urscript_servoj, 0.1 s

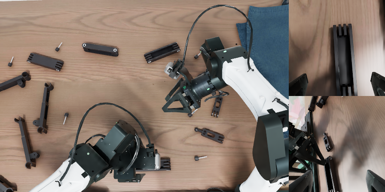R joints 14 106 75 -66 -59 -46, 276 -37 154, -25 82 -52, 71 -21 -67, 58. L joints -46 64 28 -30 20 43, 126 44 76, 4 -52 -85, -100 2 -5, 73. Camera 30 19 907, 34 1 -94, -2 -100 -2
servoj([0.2441, 1.8542, 1.3172, -1.1508, -1.0259, -0.8016]) # right
rq_move(92) # right
servoj([-0.8033, 1.1090, 0.4904, -0.5271, 0.3520, 0.7508]) # left
rq_move(51) # left

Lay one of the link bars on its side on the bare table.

servoj([0.2224, 1.8879, 1.3092, -1.1578, -1.0799, -0.8827]) # right
rq_move(95) # right
servoj([-0.8286, 1.1398, 0.5243, -0.5784, 0.2899, 0.7194]) # left
